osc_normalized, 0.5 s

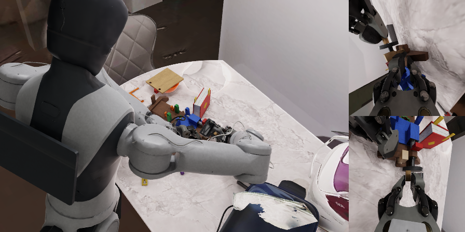R 486 -241 69, 44 66 -61, 86 -11 50, 14. L 454 -162 46, 68 -47 -57, -47 32 -82, 0. Camera -613 -669 1398, 60 35 -72, 50 -87 0

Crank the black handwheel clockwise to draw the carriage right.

[0.004, -0.003, 0.007, 0.000, 0.000, 0.000, 1.00, 0.000, 0.000, 0.000, 0.000, 0.000, 0.000, 1.00]
